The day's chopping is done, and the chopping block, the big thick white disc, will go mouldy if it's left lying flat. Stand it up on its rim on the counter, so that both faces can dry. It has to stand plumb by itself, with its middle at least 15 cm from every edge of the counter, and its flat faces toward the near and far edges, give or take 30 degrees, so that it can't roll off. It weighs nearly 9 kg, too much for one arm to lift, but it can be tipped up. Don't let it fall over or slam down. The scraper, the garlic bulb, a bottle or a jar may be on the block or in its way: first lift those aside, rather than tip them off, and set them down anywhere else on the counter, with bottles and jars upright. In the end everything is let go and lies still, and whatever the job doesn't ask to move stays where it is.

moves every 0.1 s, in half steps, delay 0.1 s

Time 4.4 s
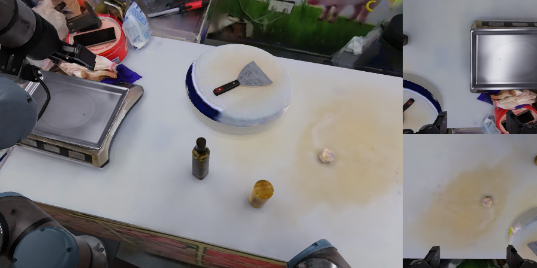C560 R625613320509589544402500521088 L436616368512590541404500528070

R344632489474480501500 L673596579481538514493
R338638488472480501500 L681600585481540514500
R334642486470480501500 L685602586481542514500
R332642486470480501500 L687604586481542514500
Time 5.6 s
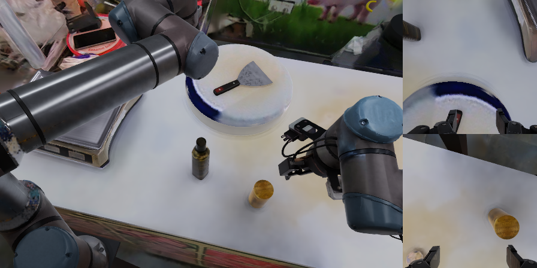C560 R566662317501599511400501495088 L500652398507599512430496571055

R382602487480486500500 L681606585481542516500
R419570490486490499500 L658592573483536514500
R449544493490494499500 L635580561485530512500
R472524497494496501500 L592556541491520507500
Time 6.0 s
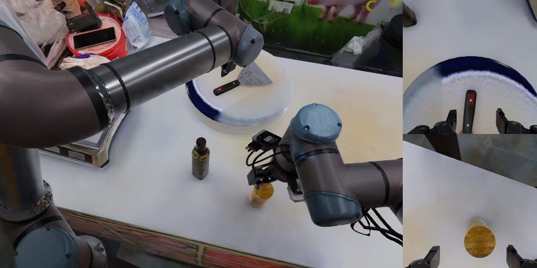C560 R552674315500600502401500489088 L519662408503600505441498581055

R486512499 L559536524492514505500
R494504503 L533520513496508502500
L517510506
L508506503
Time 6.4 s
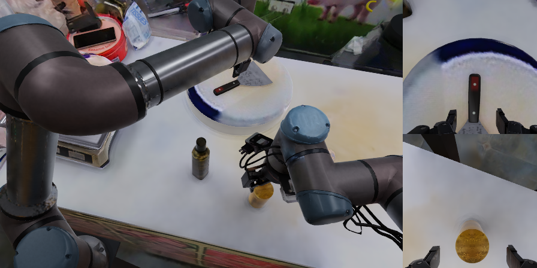C560 R549677315500600500401500487088 L530669413500600500449500586055

L506504501
L504502500
hold
hold
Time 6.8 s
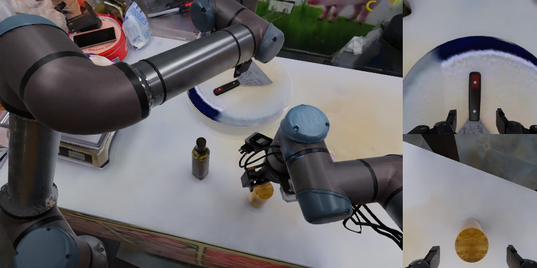C560 R549677315500600500401500487088 L531669413500600500449500586055

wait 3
R500522502 L500528502
R501546506 L502556504
R499568506 L505586506
R501582506 L505608506500502500500
R500578504 L503604506
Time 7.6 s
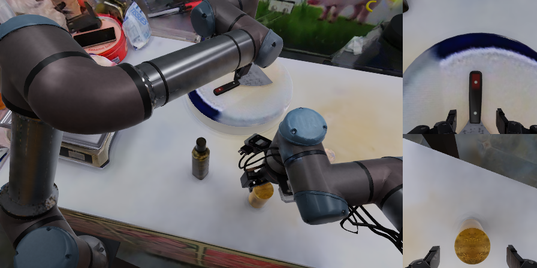C560 R549681316500600500401500487088 L532675413500600500449500586055

R500570500 L502594504
R500554500 L500574502
R500544498 L498556500
R500532498 L498540500
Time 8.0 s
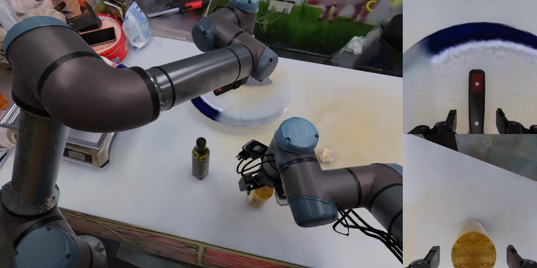C560 R549689317500600500401500487088 L532686414500600500450500587055

R500524498 L498530500
R500516498500500498460 L498520500500500500460
R500512498500500498460 L498514500500500500460
R500508498500500498460 L498508500500500500460
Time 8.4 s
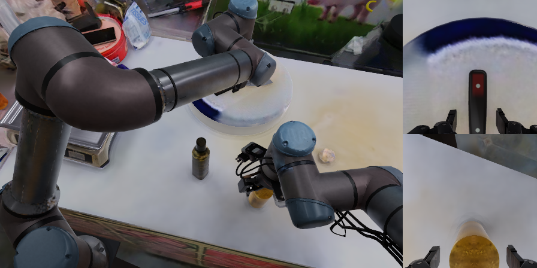C560 R549692317500600500401500487088 L532690414500600500450500587055

R500506498 L498506500
R500504498500500500460 L498504500500500500460
R500504498500500500460 L500502500500500500469
R500504496500500500460 L500502500500500500474
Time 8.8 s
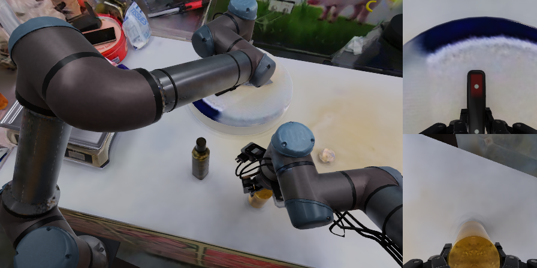C560 R549693317500600500401500487059 L532690414500600500450500587025

R500504496500500500460 L498502500500500500474
R500504496498500500460 L498502500500500500474
R500504496
R500502496
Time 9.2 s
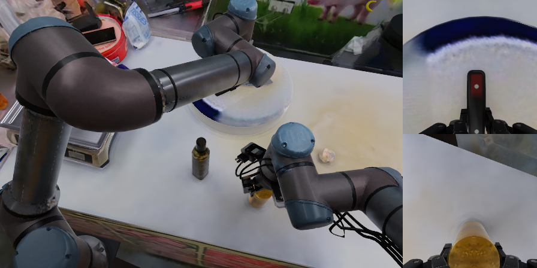C560 R549693317500600501401500487059 L532690414500600500450500587025

R500502496
R500502496
R500476496 L498476500
R500448496 L498448500
R500432498 L498430500
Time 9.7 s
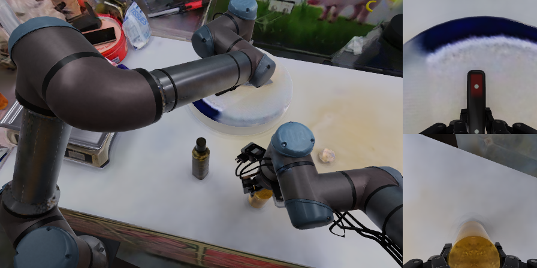C560 R549692316500600500401500487059 L532690413500600500450500587025

R500420500 L500414502
R500438500 L500430502
R500458500 L500450502
R500476500 L500468502
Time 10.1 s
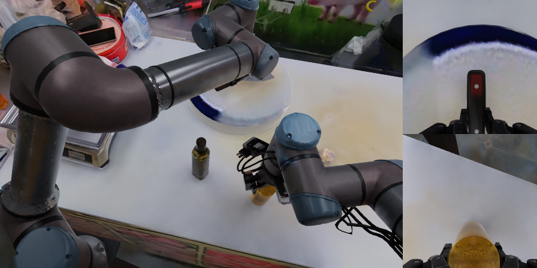C560 R549684316500600500401500487059 L532682413500600500450500587025

R500488500 L500480502
R498494500 L500486502
R498496500 L500490502
L500492502
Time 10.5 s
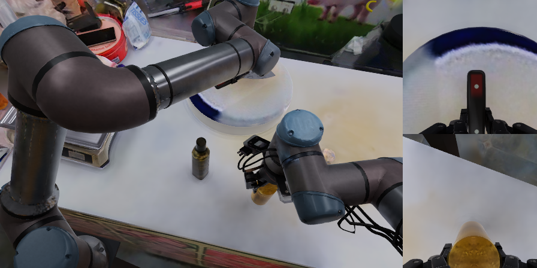C560 R549682316500600500401500487059 L532680413500600500450500587025

L500494502
hold
hold
hold
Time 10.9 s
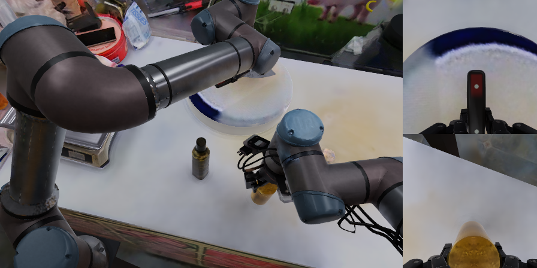C560 R549682316500600500401500487059 L532679414500600500450500587025

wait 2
R512474499 L471502515500488500490
R522448498 L445502532500476500490
R576444495 L399502560500456500490
R624450492 L361502582498438500490
R668468489 L333502599498426500490
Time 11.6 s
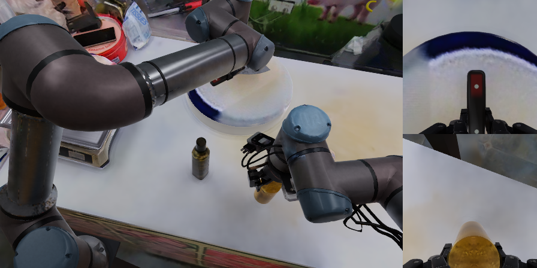C560 R552678316500600500401500487059 L526679417500600500443500582025

R695484485 L316502607498420500490
R709496481 L306502612498416502490
R717502481 L302500614500414502490
R713520479 L302512614500414502490
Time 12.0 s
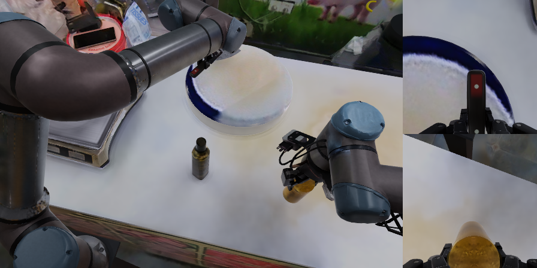C560 R574674315500600500401500487059 L505679430500600500420500559025

R711538479 L302524614500414502490
R669564481 L334568595500428502490
R629586487 L367606575500442500490
R583590490 L411636551500462500490
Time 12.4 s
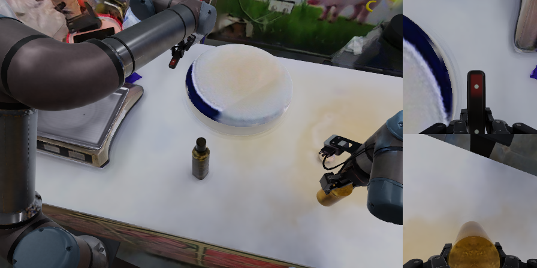C560 R598678313500600500401500487059 L482681443500600500404500529025

R550586493 L445652530498476500490
R526570495 L469640513498488500490
R512554497 L484622504498494500490
R506540497 L492594501
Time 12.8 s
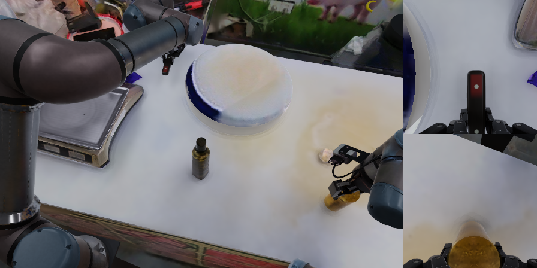C560 R606688313500600500401500487059 L474697448500600500401500516025

R502530498 L496572498
R502520498500502500525 L498552498
R502512498500502500525 L500540498
R502504498500502500525 L500528496500500500530
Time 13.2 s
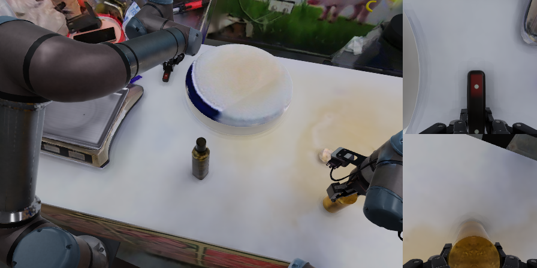C560 R607692313500600500401500487059 L473706449500600500401500516025

R502500498500500500525 L500520496500500500530
R500470498500500500525 L500512496500500500530
R500442498500500500510 L500506498498500500530
R498390498 L500482498498500502529
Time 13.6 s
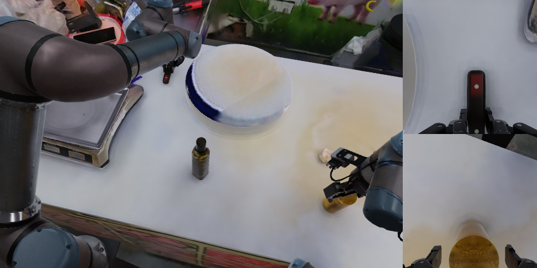C560 R607691312500600500401500488084 L473708449500600500401500516035

R498348498 L500458498498500502512
R463336508500498500482 L500412500
R427334515500498500482 L500370500
R380368528500496500482 L502346500
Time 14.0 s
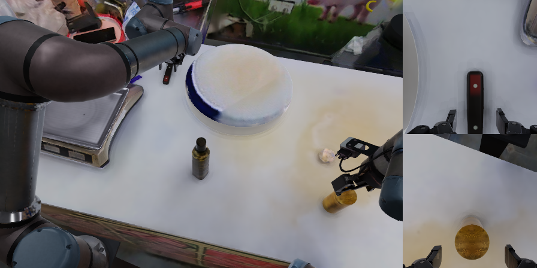C560 R606676313500600500401500488084 L473704448499600499401500516055

R343402536 L502336500
R317430542500494500491 L502358500
R302450546 L502384500
R294460548498494500500 L502422500
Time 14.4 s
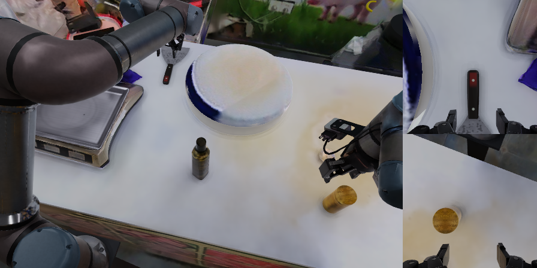C560 R589662317501600501401501486066 L473686449499600499401499516055

R290466549498494500500 L502450500
R288468549498494500500 L502472500
R288470549500494500500 L502484500
R288470549500494500500 L502490500
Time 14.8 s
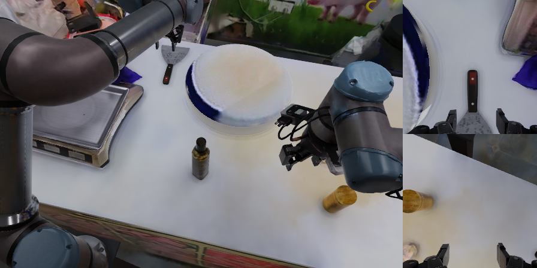C560 R564657324500600500401500483066 L473679449499600499401499516055

R288470549500494500500 L502494500
R288470551500494500500 L502496500
R288472551500494500500
R292472549500494500500
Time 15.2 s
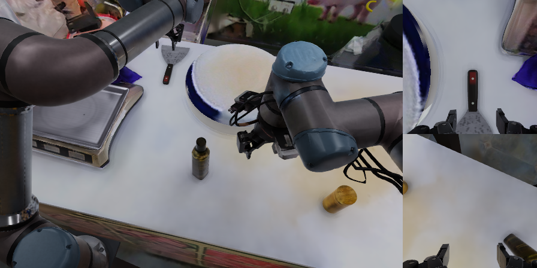C560 R539653330500600501402500481066 L473678449499600500401499516055

R298474548500494500500
R327478541
R355482534
R400490522
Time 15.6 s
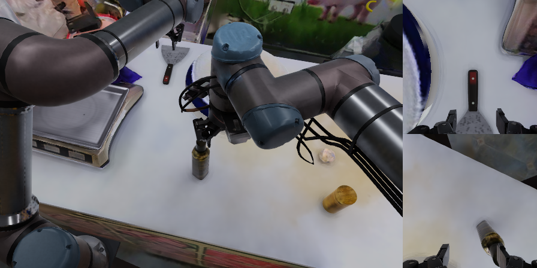C560 R515650336500600501402500479066 L474678448499600500401499516055

R437494512
R466498505
R484500504
R494502501
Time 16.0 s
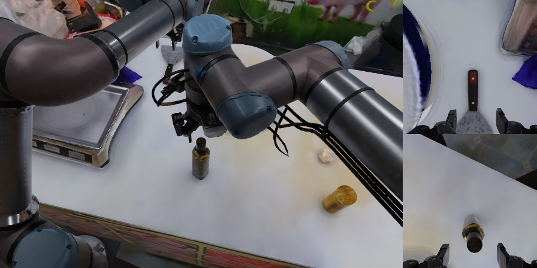C560 R505649338500600501402500478066 L474678449499600500401499516055

hold
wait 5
R498524504498498500500
R497548506
R497570508
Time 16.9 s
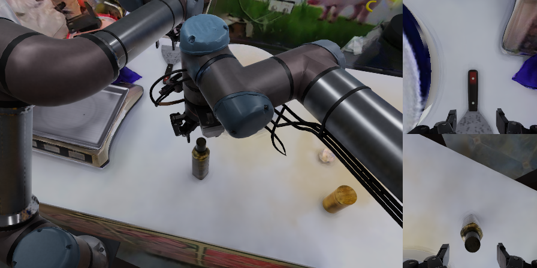C560 R505650338500600500402500478066 L474678449499600500401499516055

R497582508498496500500
R499578506
R500568504
R500554502
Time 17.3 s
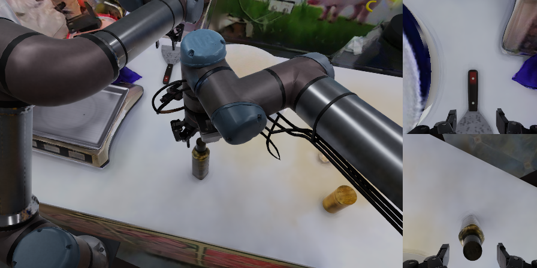C560 R504658339500600499403500477066 L474678449499600500401499516055

R500542500
R500530500
R500522500
R500514500500500500460
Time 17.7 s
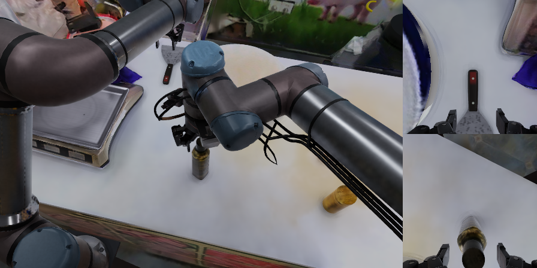C560 R504664339500600499403500476066 L474678449499600500401499516055

R500510500500500500460
R500506500500500500460
hold
R500502500500500500460
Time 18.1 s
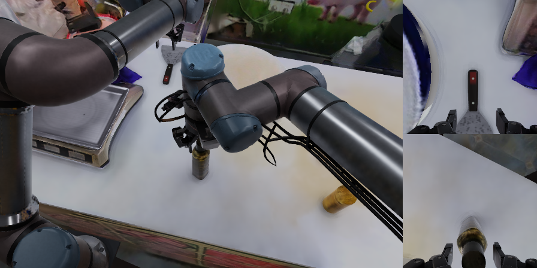C560 R504665339500600499403500476050 L474678449499600500401499516055

R500500502500500500460
R500500500500500500471
R500500500500500500471
R500500500500500500471
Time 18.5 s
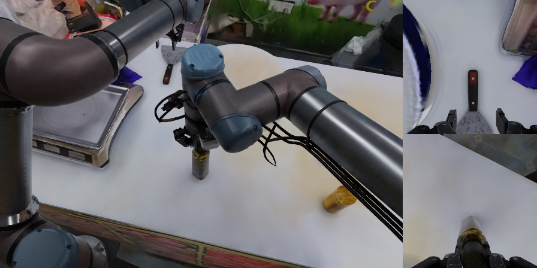C560 R504665339500600499403500476029 L474678448499600500401499516055

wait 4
R500474500
R500446500
R500428502
R500416502
R500432502
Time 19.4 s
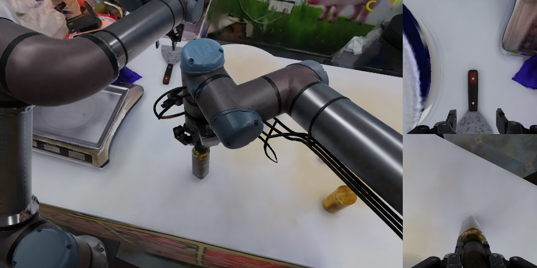C560 R504662339501600499403500476029 L474678448499600500401499516055

R500452502
R500470500
R500482500
R500488500
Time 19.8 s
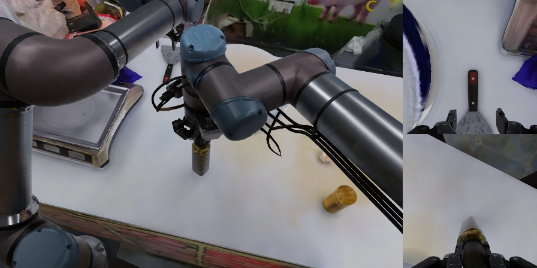C560 R504655339501600499403500476029 L474678448499600500401499516055

R500492500
R500496502
hold
hold
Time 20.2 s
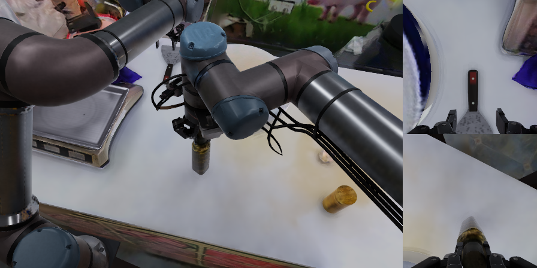C560 R504654339500600499403500476029 L474678448499600500401499516055

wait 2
R500470500
R500438500
R532402515500506500490
R563376530500510500490
R612398553500518500490
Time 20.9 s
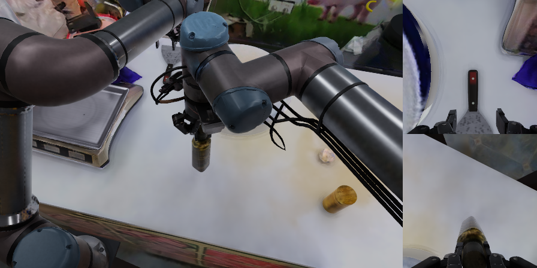C560 R505648340500600499403500477029 L474678448499600500401499516055

R650428572500524500490
R677458585500528500490
R694480593500532500490
R702492597500532500490
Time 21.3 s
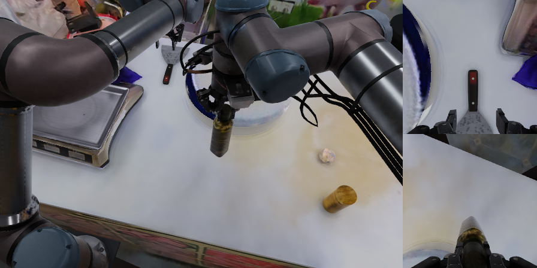C560 R521638348500600499401500486029 L474678448499600500401499516055

R707498598500534500490
R709500598500534500490
R709502598500534500490
R709504600500532500490
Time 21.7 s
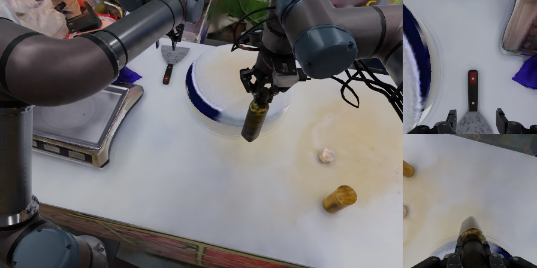C560 R546637360500600500400500500029 L474678448499600500401499516055

R709504600500532500490
R709504600500532500490
R709504600498532500490
R711506600498534500490
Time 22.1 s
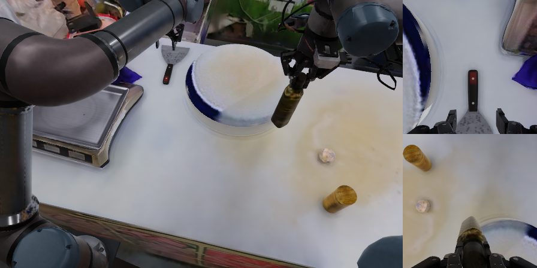C560 R571637373500600500401500513029 L474678448499600500401499516055

R711506600498534500490
R711506600498534500490
R709506600500534500490
R709506600500534500490
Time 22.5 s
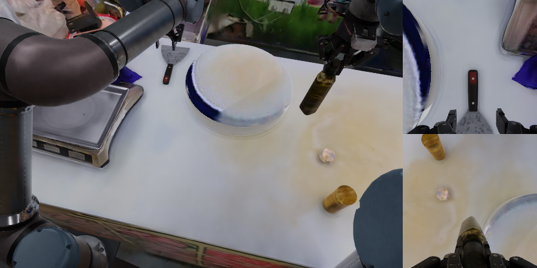C560 R596637385500600500404500527029 L474678448499600500401499516055

R709506600500532500490
R709510600500534500490
R709514600498532500490
R684552588498530500490
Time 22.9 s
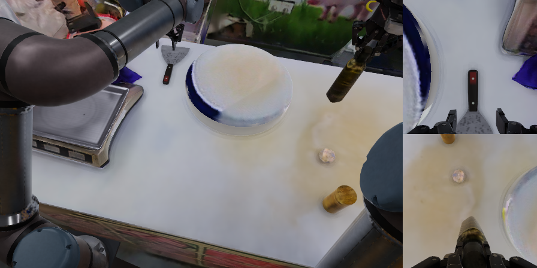C560 R621637398500600500408500540029 L474678448499600500401499516055

R660590577498526500490
R612622551498518500490
R574642533500512500490
R540632518500506500490
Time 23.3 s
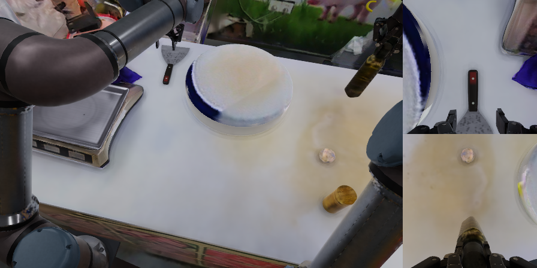C560 R641646407500600500413500550029 L474678448499600500401499516055

R519618508
R508592503
R504570500
R502550500
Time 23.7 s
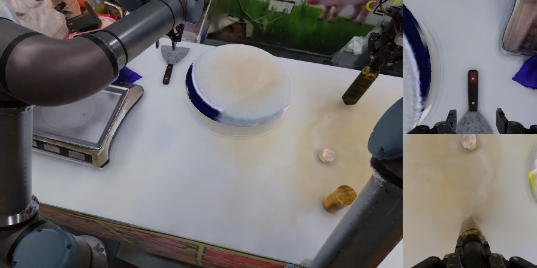C560 R644659409500600500414500551029 L474678448499600500401499516055

R500538498
R500526498498500500537
R498516498498500500537
R498510498498500500537
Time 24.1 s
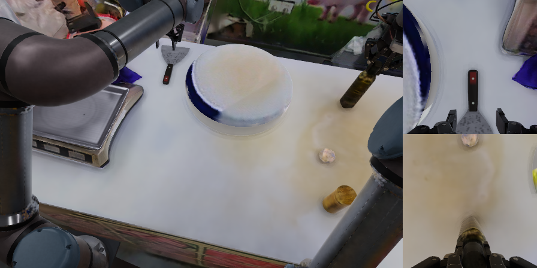C560 R645664409500600500414500551029 L474678448499600500401499516055

R498506500498500500537
R498472500500500500534
R498438500500500500520
R494384503500502500506
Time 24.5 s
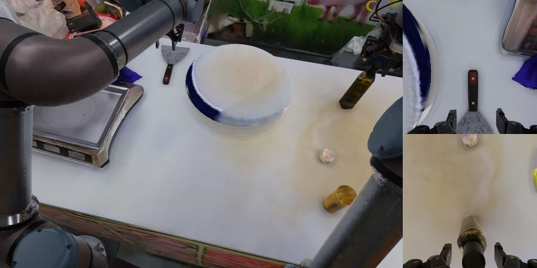C560 R645663409500600500414500551063 L474678448499600500401499516055

R489338507
R448376539502514498522
R408432569504524498522
R377508595504532496522
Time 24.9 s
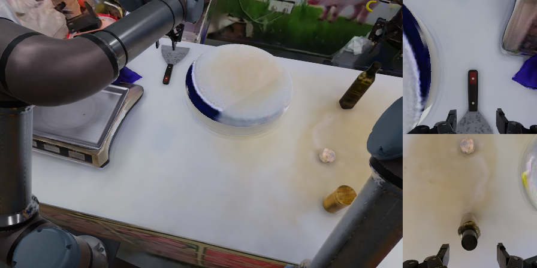C560 R643648411501600501415500553066 L474678448499600500401499516055

R358566610504536496522
R349598617505538493513 L525504512500484498532
R345616622505538493500 L549508525500470498532
R343626622505540493500 L593514549500444498532
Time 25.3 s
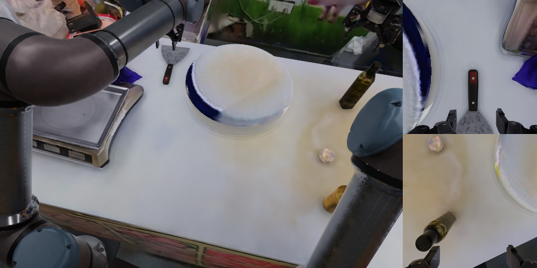C560 R627652423503600503424500565088 L474678449499600500401499514055

R341630624505540493500 L631520567498424498532
R341632624505540493500 L659524583498408498523
R341632624505540493500 L676526591498400498507
R351640615505538493500 L676540589498400498500
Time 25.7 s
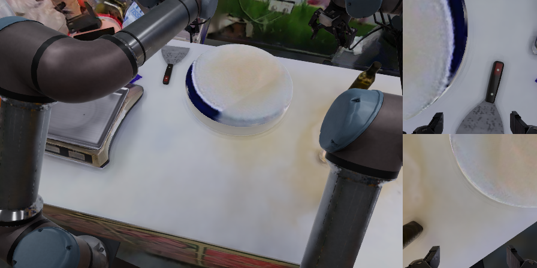C560 R608666439506600505436500576088 L488680457500600499401500486087

R362648606505534493500 L669552586498402498500
R397638576504526496500 L629562562498426500500
R429626551502518496500 L590570541498448500500
R459592528500510498500 L552556521498470500500
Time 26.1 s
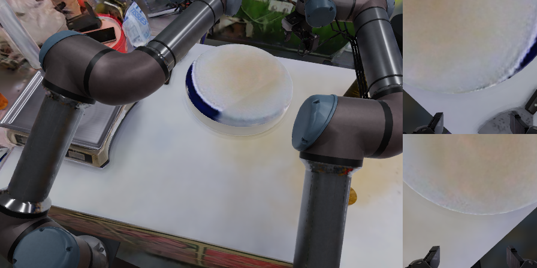C560 R592682451510599506447500585088 L507685467501600499414501449087

R477562514 L529538509498484500500
R488536505 L516522502500494500500
R494522501 L508512501
R496514500 L506506499
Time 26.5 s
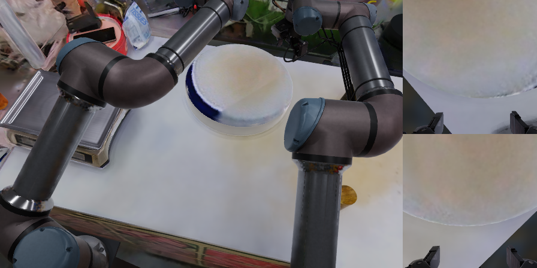C560 R589690454510599506450500586088 L512690469501600499419500441087

R498510498 L504504500
R498510498 L502504498
R498506498 L502504498
hold
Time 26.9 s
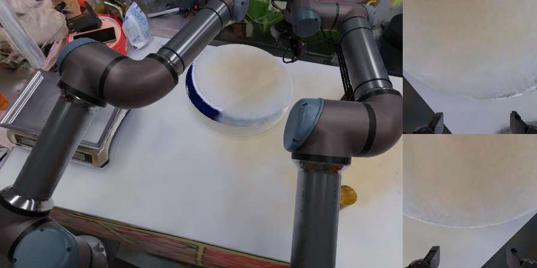C560 R588691454510599506450500587088 L512691469501600499419501441087

hold
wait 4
R500510500500500504500 L498508500498500498500
R498520498497500506500 L498520498494498497500
R494530501497500510500 L496532496491498495500
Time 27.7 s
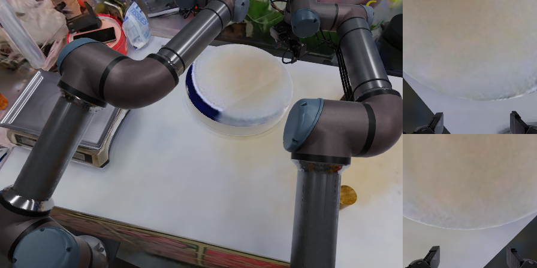C560 R588692454510599505450501587088 L512691469501600499419500441087

R494538501495500511500 L493544495489498493500
R492544501493500513500 L493548495489500493500
R492546501493500513500 L493550493489500493500
R492546501493500513500 L493552493489500493500
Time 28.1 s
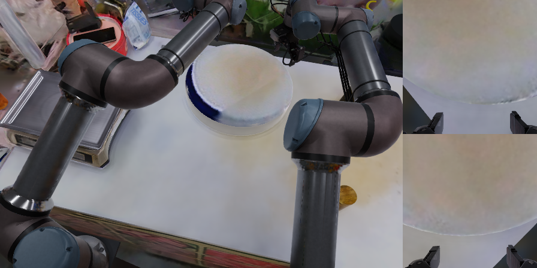C560 R587697454506600503450500587088 L512695468504600495420500440087

R492546501493500513500 L493552493489500493500
R492536503495500511500 L493542495491500495500
R492536503495500511500 L493542495491500495500
R492538503495498511500 L493544493491500495500
